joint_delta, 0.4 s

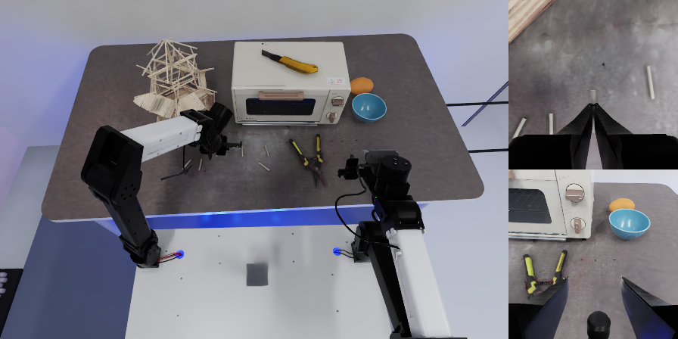R joints 0 17 19 -27 -1 0, 230 -304 148, 88 0 -48, 0 -100 0, 55. L joints -34 101 65 -36 -9 -25, 327 119 51, 33 -3 -94, -11 -99 -1, 3. Camera -176 5 847, 47 -1 -88, -3 -100 -1

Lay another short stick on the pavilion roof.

R500500500500500500501 L612269504309541640497
